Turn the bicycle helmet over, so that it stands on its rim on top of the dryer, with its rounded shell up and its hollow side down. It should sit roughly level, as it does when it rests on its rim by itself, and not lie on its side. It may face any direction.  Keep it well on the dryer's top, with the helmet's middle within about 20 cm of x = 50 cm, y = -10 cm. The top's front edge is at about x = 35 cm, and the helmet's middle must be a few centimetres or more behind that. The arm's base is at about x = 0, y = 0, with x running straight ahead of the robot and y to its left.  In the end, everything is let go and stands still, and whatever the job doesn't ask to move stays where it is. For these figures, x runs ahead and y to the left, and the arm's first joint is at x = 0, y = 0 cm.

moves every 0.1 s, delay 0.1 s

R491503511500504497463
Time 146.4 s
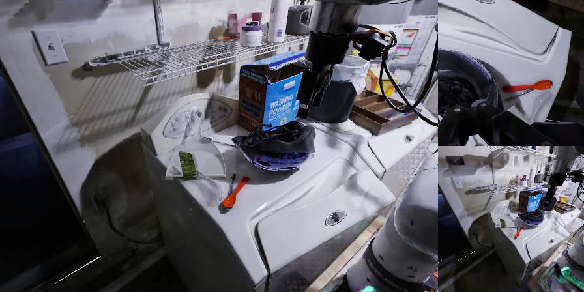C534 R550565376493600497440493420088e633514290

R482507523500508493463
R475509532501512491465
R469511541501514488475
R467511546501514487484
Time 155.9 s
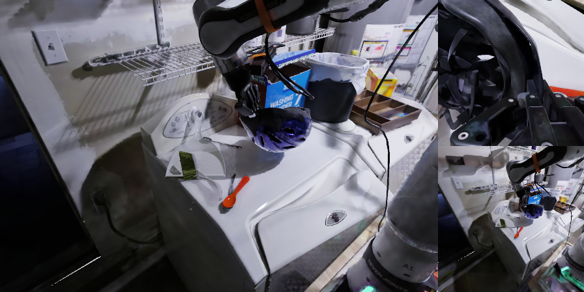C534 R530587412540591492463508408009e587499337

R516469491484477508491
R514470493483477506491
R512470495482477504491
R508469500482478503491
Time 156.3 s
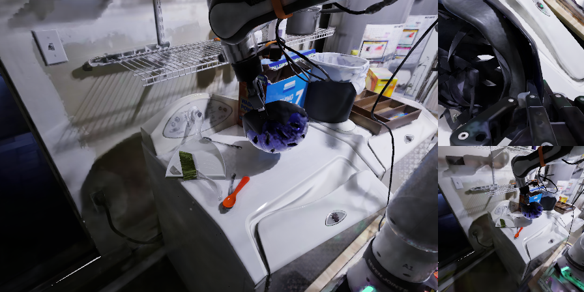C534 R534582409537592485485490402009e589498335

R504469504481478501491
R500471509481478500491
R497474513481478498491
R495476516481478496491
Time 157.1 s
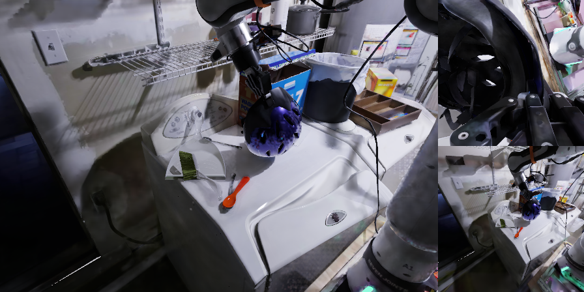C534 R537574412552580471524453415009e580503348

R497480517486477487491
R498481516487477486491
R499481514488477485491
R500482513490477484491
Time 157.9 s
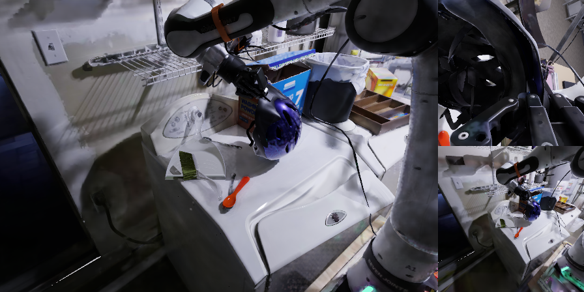C534 R538573419584553486538425446009e567511358

R507485506495478480491
R509486504496478479491
R511487502497478479491
R512488501497478478491
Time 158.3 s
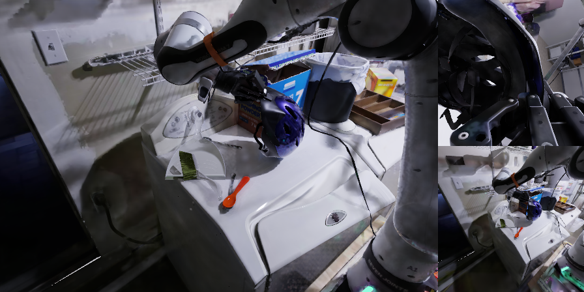C534 R540575420593536503534415459009e564512357

R513489501497478478491
R513491501498477479491
R513493502498477479491
R513496503498476480491
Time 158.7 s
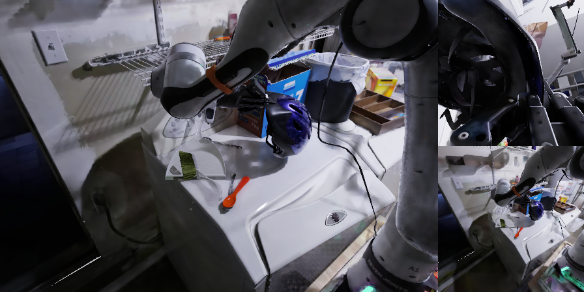C534 R542577420596519518524408468009e562512355

R513497503499476480491
R512497503499477481491
R511496503499479482491
R508493503500482485491
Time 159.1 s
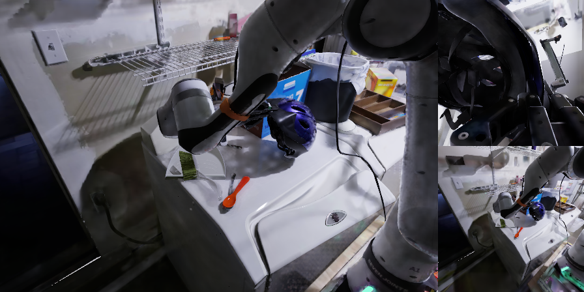C534 R545583421593502537512404475009e562511353

R506491504500485488491
R504488504500487490491
R502488504500488492491
R501488504500489492491
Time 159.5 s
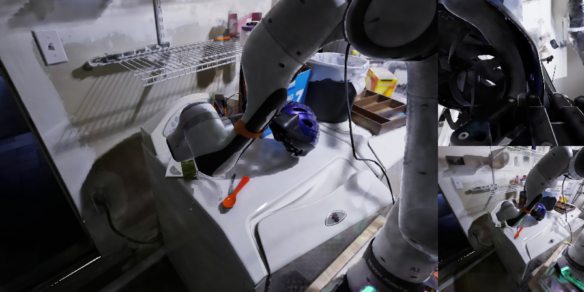C534 R547586421587492549504403478009e562511352

R500489504501489492491
R500489504501490493491
R499487504501493495491
R498485503501495497491
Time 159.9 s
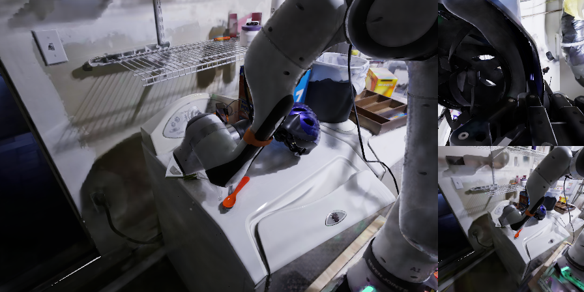C534 R548588421583488554500402478009e562511351

R496483503501496499491
R496482503501497499491
R496482503501497499491
R496482503501497499491
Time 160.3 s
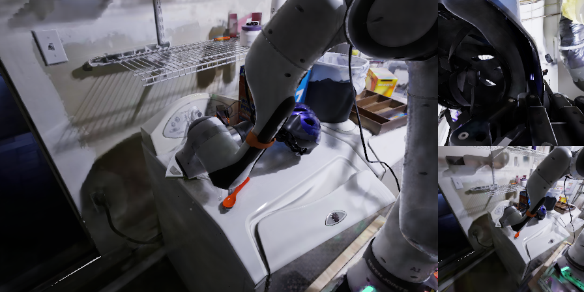C534 R548588422583487555499402479009e562510351

R497483502502497499491
R498487501
R500492501
R501497501
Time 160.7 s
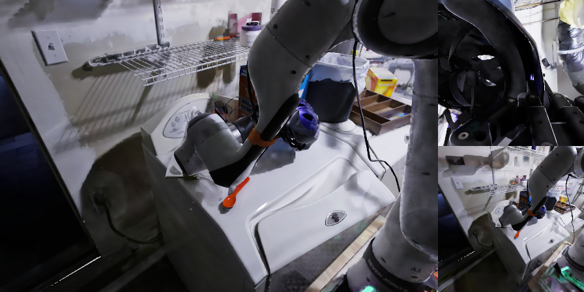C534 R547583422581486557500403477009e564509349

R501501502
R501503501
R500503501
R499503501
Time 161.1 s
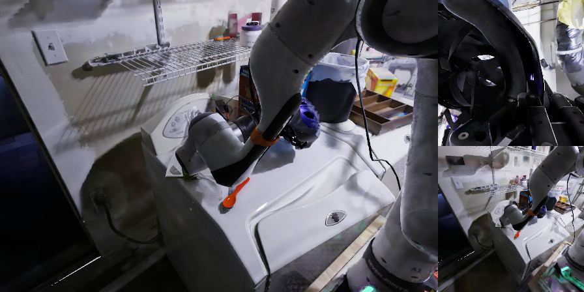C534 R547583422581486557499403477009e564509349

R498502500
R498502500
R500510501499496496491
R501518502499492492491
R503525502499489488491
R505528502499488486491
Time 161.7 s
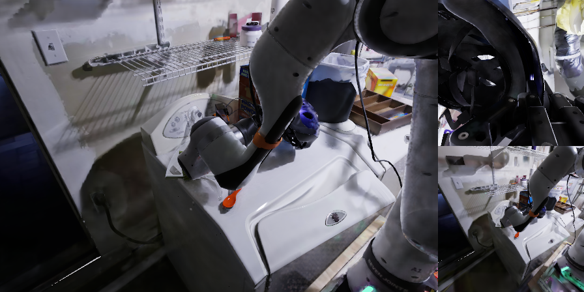C534 R547586423577482562495403478009e563509349

R506529501499487486491
R506528501500487487491
R500526495498487494514
R494523488495488501511
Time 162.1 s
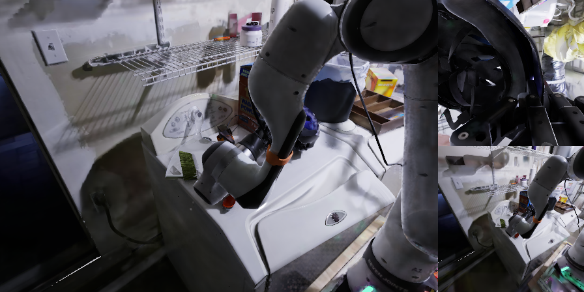C534 R548594424564473572483404479009e560512351

R490522485492489507520
R490523486489490510518
R492519487489491510518
R496517488488492511510
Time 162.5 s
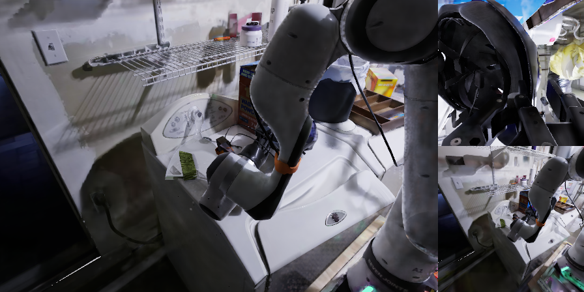C534 R544601420557482580490402486029e560510349

R498516489488492510518
R499517490487492510510
R499517491487493509519
R499516492487493508510
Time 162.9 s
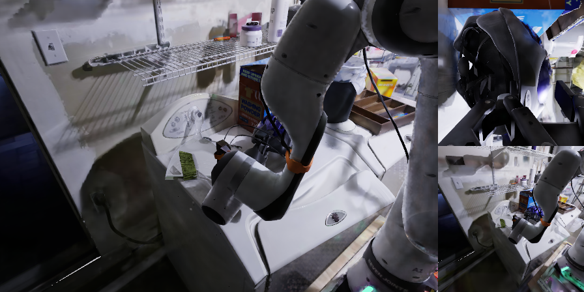C534 R541607418550498587500400498052e566506344

R499517494486492507519
R500518496486492507511
R501518498486492507519
R501518498486492507511
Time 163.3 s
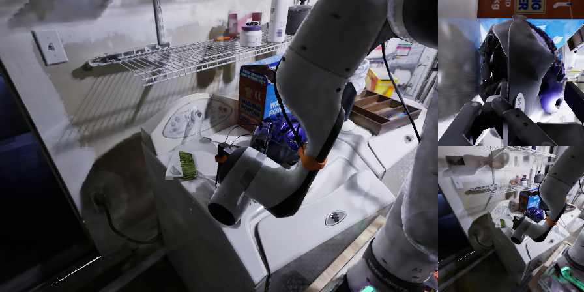C534 R540613417543510590505401509067e571503340

R500524499484491507520
R499530500482489507513
R499532498483490506511
R500531495485492505500
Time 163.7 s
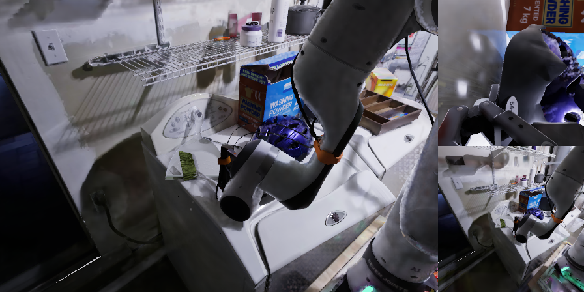C534 R537622417530528591509404527088e577501338

R500525492486496505500
R500523490486499505500
R501517491487501504500
R502512492488502504500
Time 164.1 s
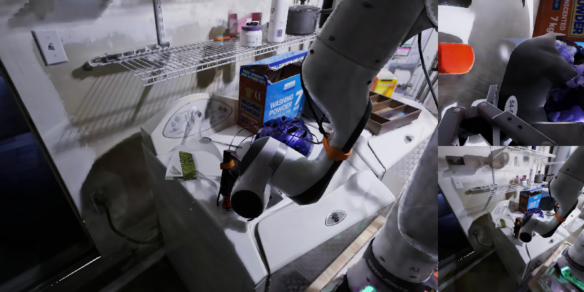C534 R536628415525539588510408538088e579500337

R502507491490502504500
R503504489491503504500
R503500484493503503500
R502497480494504502500
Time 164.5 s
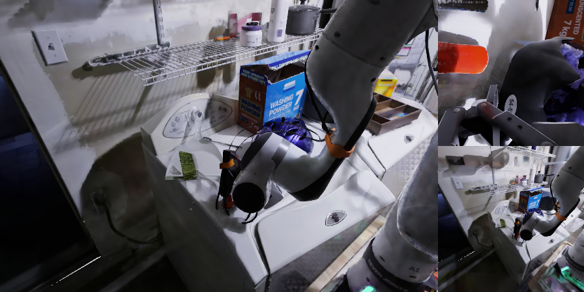C534 R535630414524544586511410543088e581500335

R498487470496504502500
R493478460497503502500
R490459454498502502500
R492443454
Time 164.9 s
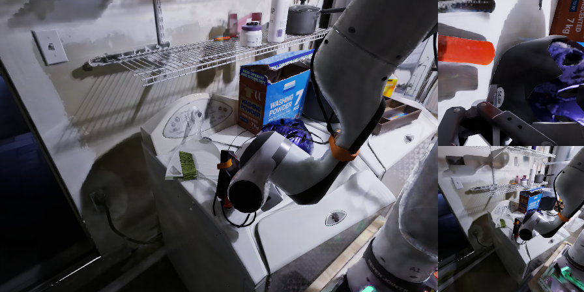C534 R532626406525547585512412546088e586499329

R497428462
R501420469
R506441480
R509466487499503501500
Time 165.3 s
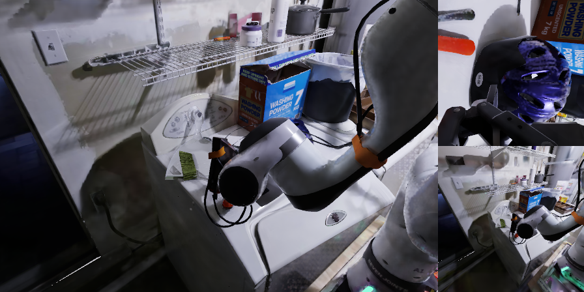C534 R528605397524546585512411545088e599498317

R511489492498503501500
R511502493498504500500
R508506494497504500500
R506506494497504500500
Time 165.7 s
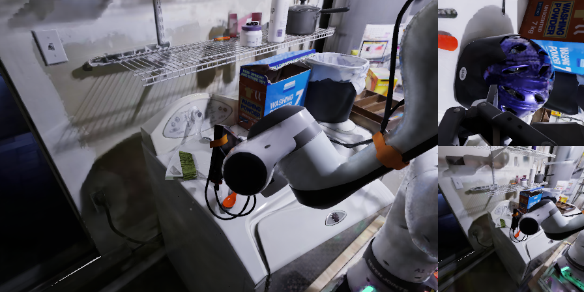C534 R530601396524546585513411545088e607499312

R504504495498503500500
R502501497
hold
hold
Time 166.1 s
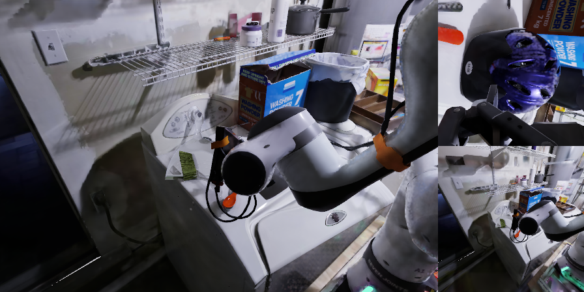C534 R531602394526548584514412546088e606499311

hold
R499499502
R499499501
R498499501
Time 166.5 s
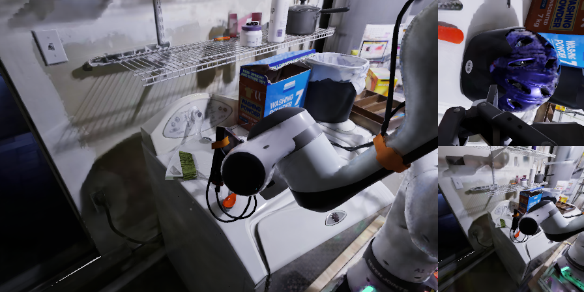C534 R531602395526548584514412546088e606499311

R498499500
hold
hold
hold
